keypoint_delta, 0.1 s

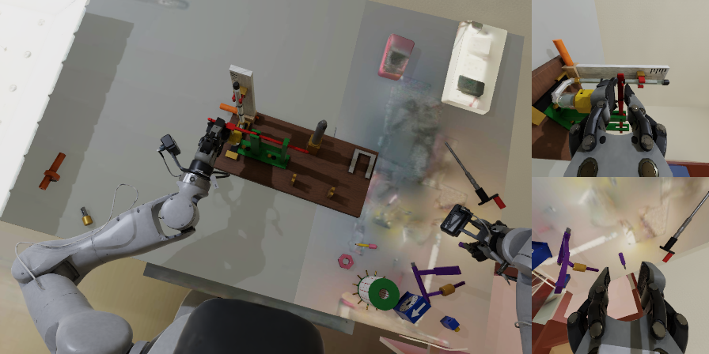R 515 900 42, 1 99 17, 59 -14 79, 48. L -116 857 324, 34 3 94, 1 -100 3, 10. Camera 1031, 0 98 21, 100 0 0

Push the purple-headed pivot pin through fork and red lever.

R503496506498502505507497509 L500500500500510500500490500
